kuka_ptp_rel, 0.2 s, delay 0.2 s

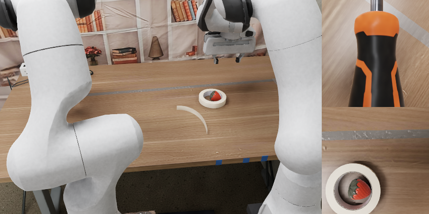R joints 38 30 -42 -111 27 132 27, 621 -255 190, 2 1 -100, -1 -100 -1, 77. L joints 16 31 -5 -110 3 142 -70, 620 367 126, 2 -1 -100, 83 56 1, 38. Camera -449 139 773, 80 -9 -59, -12 -99 -1

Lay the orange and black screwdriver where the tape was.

R: PTP_REL {A1 -0.04, A2 -0.11, A3 0.06, A4 -0.13, A5 -0.11, A6 0.10, A7 0.04}
R: GRIP(77.8)
L: PTP_REL {A1 0.25, A2 0.09, A3 -0.30, A4 0.10, A5 0.25, A6 0.01, A7 -0.19}
L: GRIP(33.1)
